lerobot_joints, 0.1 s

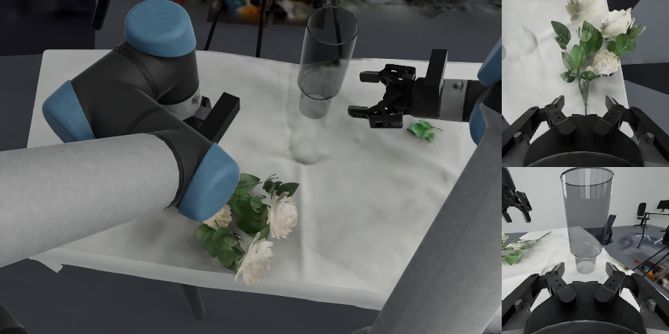R joints -203 -50 107 -118 -21 -121, 630 -120 78, 20 93 -30, 98 -21 0, 85. L joints -212 -92 133 -131 -90 76, 396 163 131, 0 0 -100, -95 31 0, 85. Camera 0 -1 797, 51 7 -85, 15 -99 0
{"right_j1.pos": -202.7, "right_j2.pos": -49.5, "right_j3.pos": 107.1, "right_j4.pos": -117.7, "right_j5.pos": -20.6, "right_j6.pos": -121.4, "right_grip.pos": 100, "left_j1.pos": -211.6, "left_j2.pos": -91.7, "left_j3.pos": 132.8, "left_j4.pos": -131.0, "left_j5.pos": -90.1, "left_j6.pos": 76.2, "left_grip.pos": 100}

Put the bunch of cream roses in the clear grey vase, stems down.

{"right_j1.pos": -202.3, "right_j2.pos": -49.0, "right_j3.pos": 107.1, "right_j4.pos": -119.1, "right_j5.pos": -20.4, "right_j6.pos": -120.4, "right_grip.pos": 100, "left_j1.pos": -211.5, "left_j2.pos": -91.0, "left_j3.pos": 133.1, "left_j4.pos": -132.0, "left_j5.pos": -90.1, "left_j6.pos": 75.9, "left_grip.pos": 75}
